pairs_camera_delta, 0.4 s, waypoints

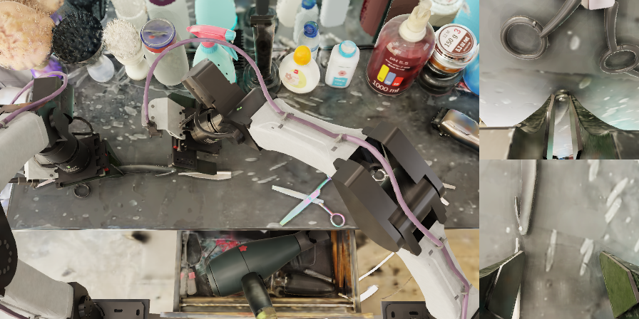R -101 -24 892, -68 25 69, -5 -95 29, 86. L -244 21 891, 13 34 93, -20 -91 36, 16. Camera 848, -4 -33 -94

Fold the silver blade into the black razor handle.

R: position x=+3 y=+11 z=+2 rotation rx=-1.5 ry=+1.5 rz=-0.6 grip=+1 | L: position x=+31 y=-30 z=+3 rotation rx=+2.4 ry=+0.5 rz=+0.3 grip=-16
